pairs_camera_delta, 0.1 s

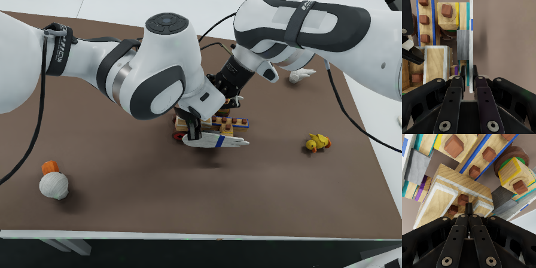R 19 -68 739, -54 66 52, 56 74 -36, 0. L -10 -3 708, 12 51 85, 2 86 -52, 12. Camera 714, 16 -52 -84

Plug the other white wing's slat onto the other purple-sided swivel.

R: position x=+0 y=+1 z=+1 rotation rx=-0.2 ry=-0.1 rz=-0.1 | L: position x=+5 y=+3 z=-1 rotation rx=-0.1 ry=+0.4 rz=+0.0
